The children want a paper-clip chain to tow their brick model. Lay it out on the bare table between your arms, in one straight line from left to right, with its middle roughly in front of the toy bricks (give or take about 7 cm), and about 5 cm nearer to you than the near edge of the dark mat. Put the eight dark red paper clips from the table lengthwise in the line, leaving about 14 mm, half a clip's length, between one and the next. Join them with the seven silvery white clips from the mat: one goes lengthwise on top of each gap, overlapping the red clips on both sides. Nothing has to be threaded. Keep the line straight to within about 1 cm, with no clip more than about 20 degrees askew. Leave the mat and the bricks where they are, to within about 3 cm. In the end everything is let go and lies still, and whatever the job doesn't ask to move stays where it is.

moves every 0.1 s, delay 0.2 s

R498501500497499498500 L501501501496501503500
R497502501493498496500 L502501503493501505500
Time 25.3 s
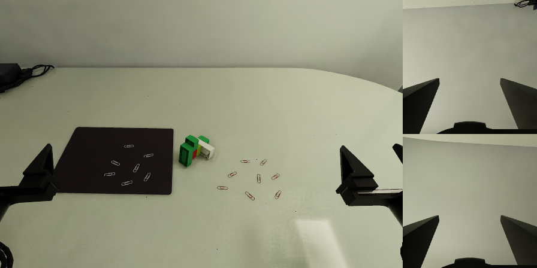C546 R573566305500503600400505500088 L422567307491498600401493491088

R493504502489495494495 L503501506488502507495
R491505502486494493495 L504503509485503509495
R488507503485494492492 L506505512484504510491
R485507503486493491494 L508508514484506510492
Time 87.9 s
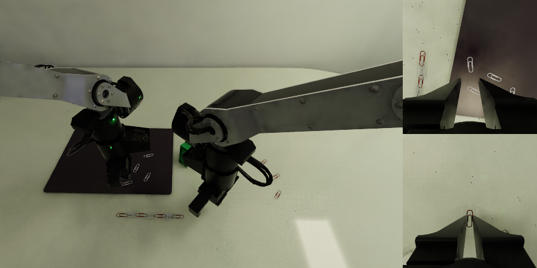C546 R509609300500600499441499420008 L454609318501600499478501598025

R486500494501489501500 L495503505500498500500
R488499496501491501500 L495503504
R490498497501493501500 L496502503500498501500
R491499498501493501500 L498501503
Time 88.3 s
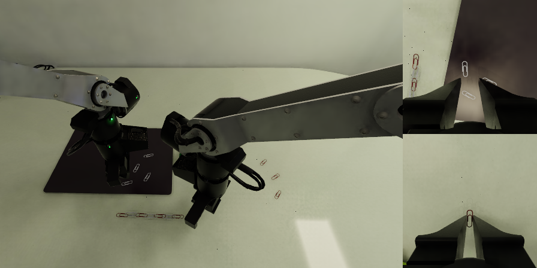C546 R505610297501600498452499412008 L453610319501600499476501597025

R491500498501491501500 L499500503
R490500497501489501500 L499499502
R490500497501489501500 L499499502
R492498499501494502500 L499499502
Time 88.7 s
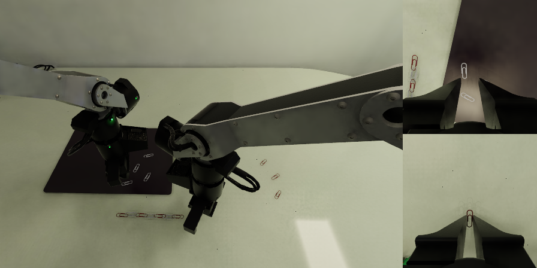C546 R503612296501600498462499408008 L453611319501600499475501597025

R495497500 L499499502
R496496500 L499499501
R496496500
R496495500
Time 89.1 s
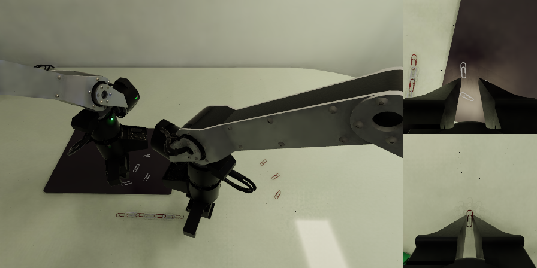C546 R502612296501600499466499406008 L453611319501600499475501597025

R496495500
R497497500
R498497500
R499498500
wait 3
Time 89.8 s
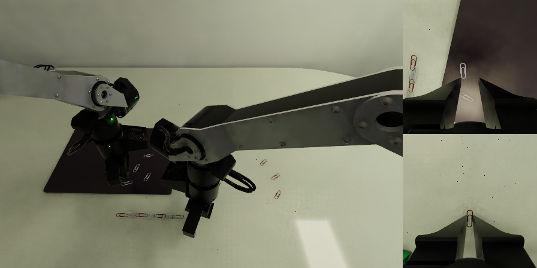C546 R502612296500600499467499406008 L453611320501600500475501597025

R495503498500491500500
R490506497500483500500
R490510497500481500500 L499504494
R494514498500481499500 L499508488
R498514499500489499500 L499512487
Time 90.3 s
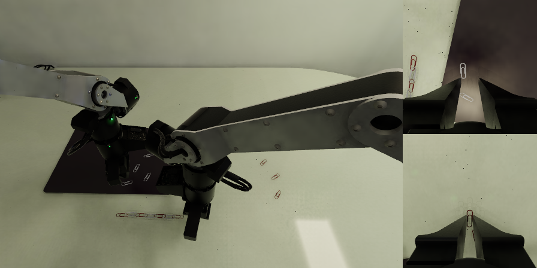C546 R499613295499600500486500401008 L453611320501600500475500597025

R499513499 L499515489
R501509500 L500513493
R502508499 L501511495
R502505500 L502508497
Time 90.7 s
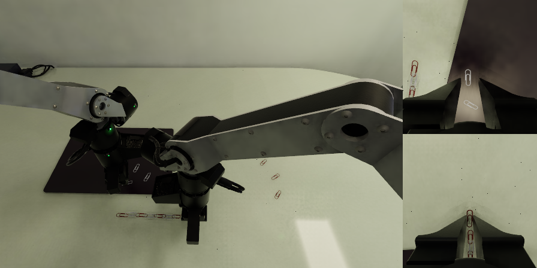C546 R497616295499600500496500400008 L452615317501600501474500597025

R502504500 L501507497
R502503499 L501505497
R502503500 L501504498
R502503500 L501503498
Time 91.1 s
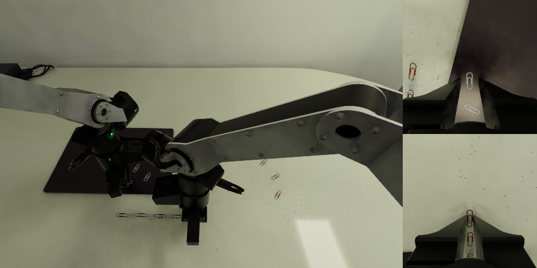C546 R497617295499600500496500400008 L452617317501600501474499597025

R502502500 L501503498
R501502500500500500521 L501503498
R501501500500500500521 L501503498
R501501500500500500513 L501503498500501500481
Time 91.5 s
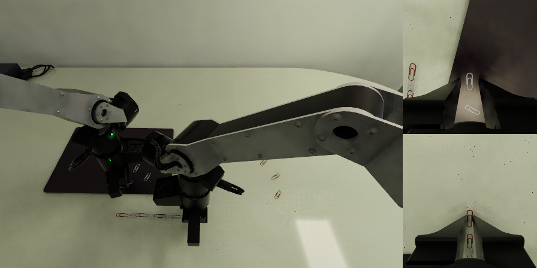C546 R497618295500600500496500400015 L452617316501600501474499597025

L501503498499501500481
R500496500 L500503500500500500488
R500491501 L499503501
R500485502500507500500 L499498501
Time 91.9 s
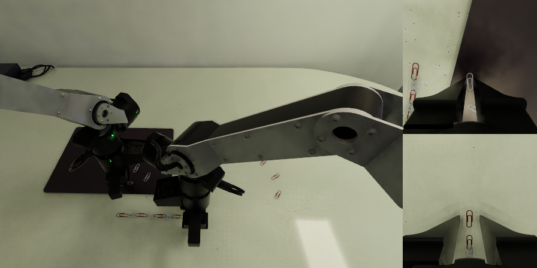C546 R498618295500600500496499400028 L452617316501600500475500597009

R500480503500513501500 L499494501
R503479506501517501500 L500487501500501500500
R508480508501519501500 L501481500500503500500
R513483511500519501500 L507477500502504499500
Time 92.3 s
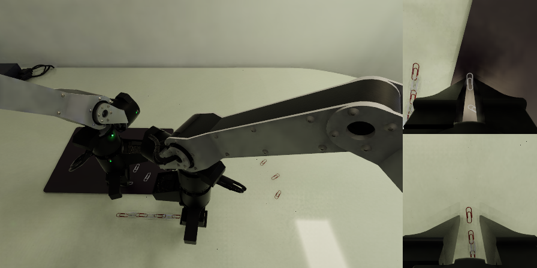C546 R498613295500600499482499402028 L452617315500600498475502597009

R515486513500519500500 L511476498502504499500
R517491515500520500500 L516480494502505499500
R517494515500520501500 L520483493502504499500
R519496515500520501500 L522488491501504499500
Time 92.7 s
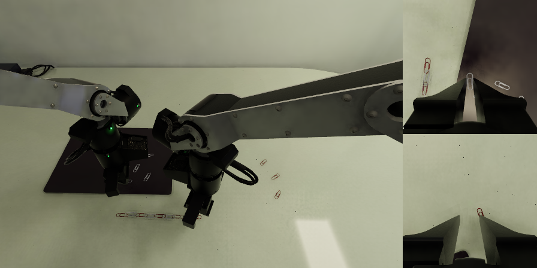C546 R504608300500600499456499410028 L455610313500600499480501598009

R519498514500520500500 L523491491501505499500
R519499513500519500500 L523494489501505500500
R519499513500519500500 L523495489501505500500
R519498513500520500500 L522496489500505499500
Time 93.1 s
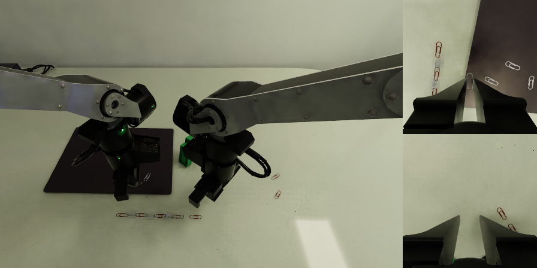C546 R511607305500600499433499426028 L463608309500600499485501599009

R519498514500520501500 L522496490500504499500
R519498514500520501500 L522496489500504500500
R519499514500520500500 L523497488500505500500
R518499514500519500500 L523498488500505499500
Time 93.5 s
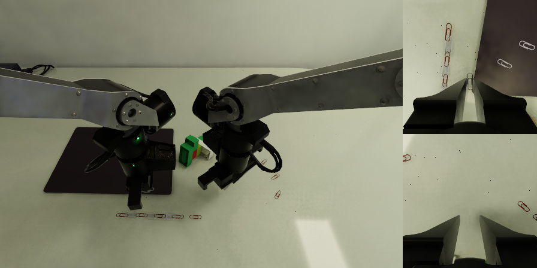C546 R519607311500600499415500447028 L472607305500600500490500600009

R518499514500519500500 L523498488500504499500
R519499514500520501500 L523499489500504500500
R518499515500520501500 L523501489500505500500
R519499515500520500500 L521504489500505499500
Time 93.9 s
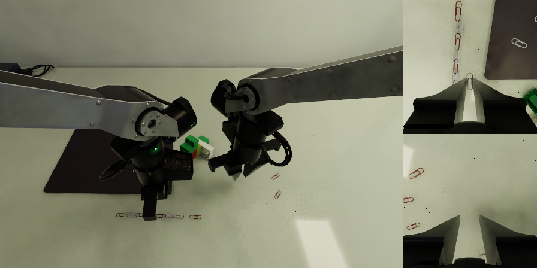C546 R526607316500600499404500472028 L480607300501600500496500600009

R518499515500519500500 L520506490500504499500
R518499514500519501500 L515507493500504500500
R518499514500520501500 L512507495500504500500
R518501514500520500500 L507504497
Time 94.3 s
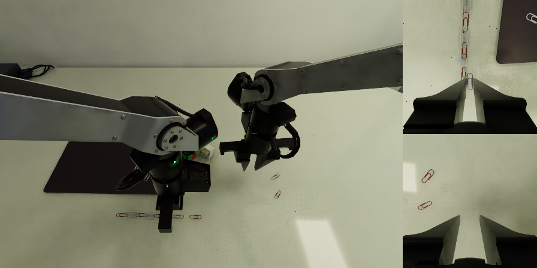C546 R534607322500600500400500499028 L487610296500600500502500600009

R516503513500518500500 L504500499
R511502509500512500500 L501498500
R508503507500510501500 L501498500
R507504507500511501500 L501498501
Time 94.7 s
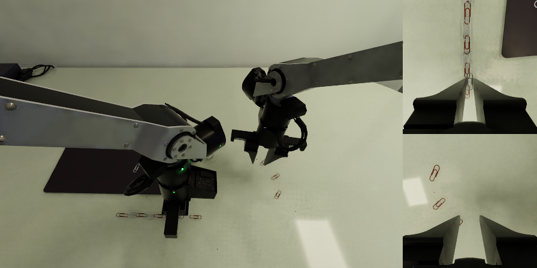C546 R540608326500600500403500523028 L488611296500600500504500600009

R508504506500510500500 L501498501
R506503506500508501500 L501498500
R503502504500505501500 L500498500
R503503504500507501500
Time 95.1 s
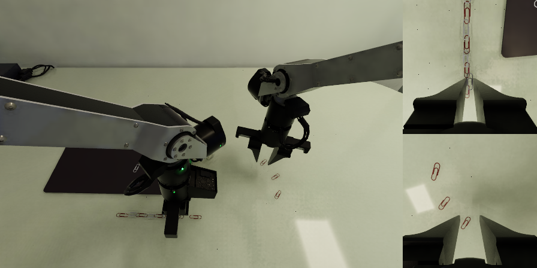C546 R543609328500600499406500534028 L488611296500600500504500600009

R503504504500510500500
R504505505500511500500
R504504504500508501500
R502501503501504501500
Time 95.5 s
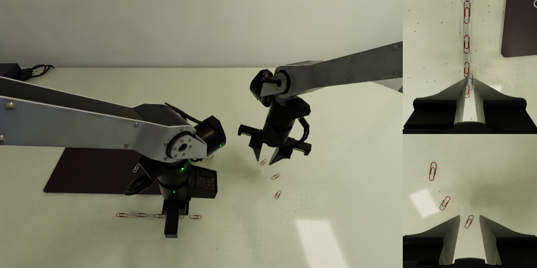C546 R544611329500600499411500545028 L488611296500600500504500600009

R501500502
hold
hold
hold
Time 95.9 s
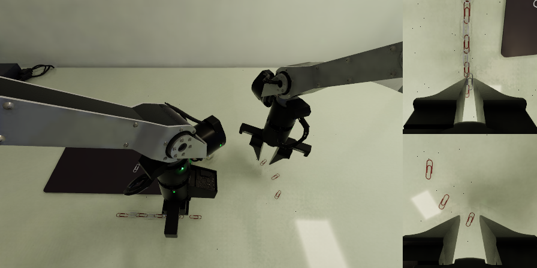C546 R545612330500600500412500547028 L489611296500600500504500600009

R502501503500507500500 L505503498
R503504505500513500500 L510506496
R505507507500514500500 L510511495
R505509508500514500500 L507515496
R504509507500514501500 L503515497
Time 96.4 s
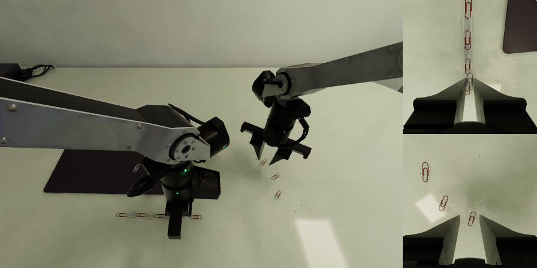C546 R545613331500600500420500559028 L491612295501600501504499600009

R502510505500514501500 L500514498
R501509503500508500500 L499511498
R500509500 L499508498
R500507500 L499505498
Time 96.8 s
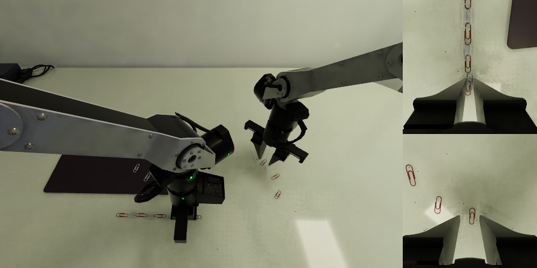C546 R547616333500600500431499572028 L492616295501600501504499600009

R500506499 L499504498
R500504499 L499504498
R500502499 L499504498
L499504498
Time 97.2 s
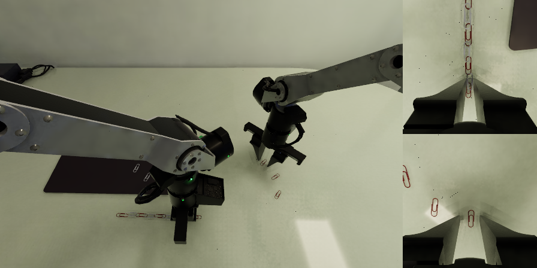C546 R547618333500600501431499572028 L492616295501600501504499600009

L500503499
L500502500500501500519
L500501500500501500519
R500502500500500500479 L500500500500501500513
